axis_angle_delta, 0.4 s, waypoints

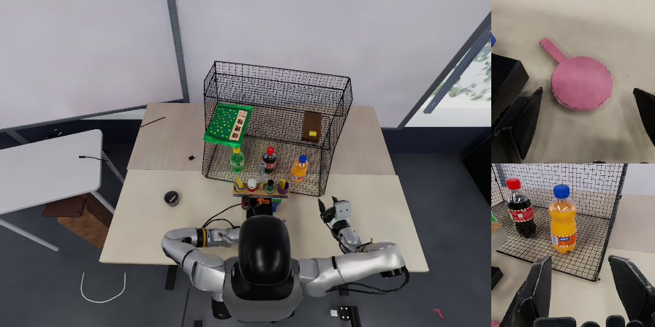R 270 -242 159, 95 20 -25, 21 -98 -1, 47. L 192 -45 21, 22 -84 -49, -97 -25 1, 73. Camera -150 38 1027, 55 1 -83, 0 -100 -1

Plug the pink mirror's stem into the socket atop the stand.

right position: 0.0 0.0 0.0; rotation: 0.63 -0.27 -0.73 0.3; gripper: 4.8
left position: 0.9 -2.1 -1.5; rotation: 0.88 -0.39 0.29 1.2; gripper: 7.4
